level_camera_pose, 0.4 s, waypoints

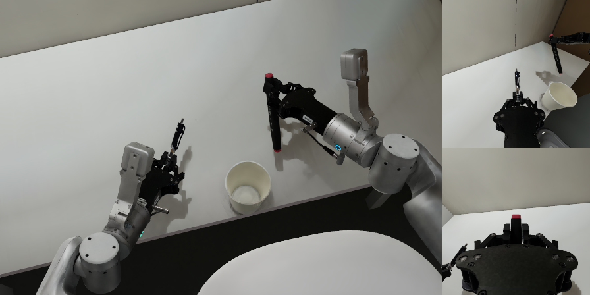R 96 906 486, -70 23 68, 70 41 58, 15. L -99 985 374, 34 43 84, 94 -8 -34, 11. Camera 1125, 0 93 38, 100 0 0
R524726371430523568570541558015 L475746344534543584594492466011

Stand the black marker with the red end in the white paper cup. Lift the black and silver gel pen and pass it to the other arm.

R524715350424475560552533579000 L476733332555521581583496445000
